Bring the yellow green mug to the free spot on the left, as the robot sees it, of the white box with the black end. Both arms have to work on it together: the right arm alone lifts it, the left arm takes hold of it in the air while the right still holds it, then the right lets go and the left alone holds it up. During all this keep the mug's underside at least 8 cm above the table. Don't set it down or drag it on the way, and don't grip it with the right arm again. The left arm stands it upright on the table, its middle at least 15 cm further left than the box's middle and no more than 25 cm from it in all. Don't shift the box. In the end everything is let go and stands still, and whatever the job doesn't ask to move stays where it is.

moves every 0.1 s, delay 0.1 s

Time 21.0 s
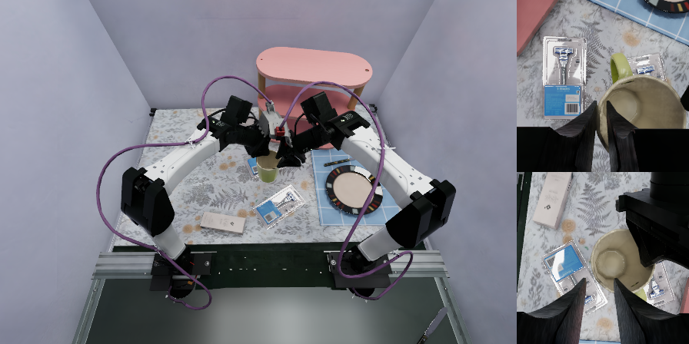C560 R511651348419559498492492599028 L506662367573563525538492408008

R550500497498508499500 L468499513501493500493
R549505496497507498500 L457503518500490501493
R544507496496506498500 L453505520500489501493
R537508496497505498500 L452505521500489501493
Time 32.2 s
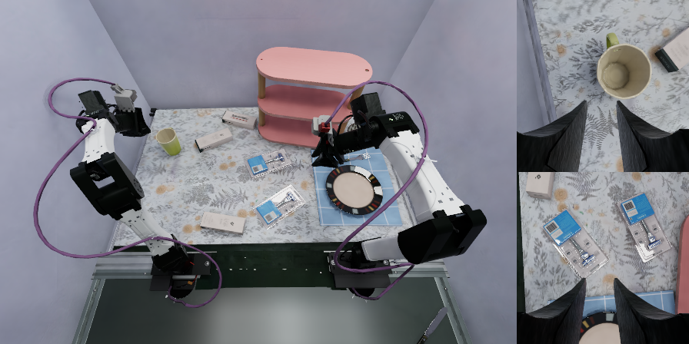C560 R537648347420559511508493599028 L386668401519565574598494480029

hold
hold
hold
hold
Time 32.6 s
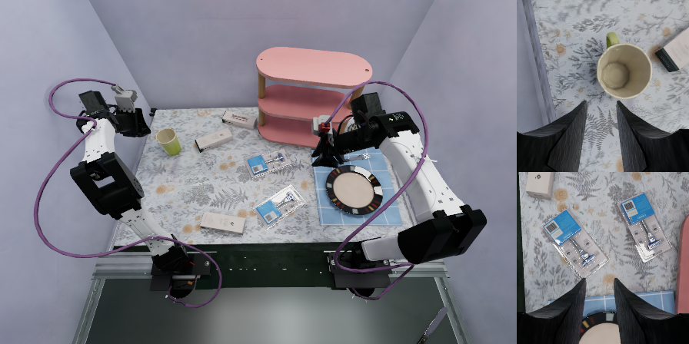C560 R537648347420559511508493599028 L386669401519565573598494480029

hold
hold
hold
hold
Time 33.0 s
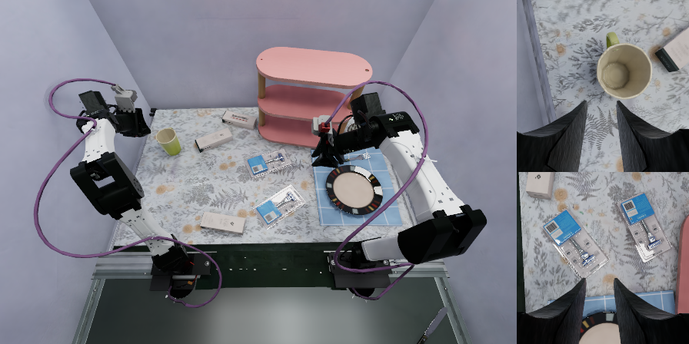C560 R537648347420559511508493599028 L386669401519565573598494480029

done
